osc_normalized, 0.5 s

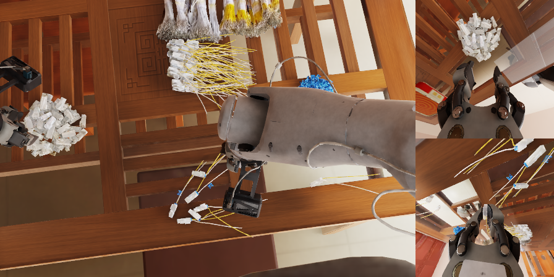R 415 -56 61, 0 0 -100, 33 94 0, 9. L 504 365 133, 16 -14 -98, -64 -76 0, 40. Camera 193 41 979, 29 -3 -96, -12 -99 0

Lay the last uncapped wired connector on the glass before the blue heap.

[0.040, -0.376, -0.019, 0.002, -0.006, -0.553, 1.00, 0.000, 0.000, 0.000, 0.000, 0.000, 0.000, 0.34]
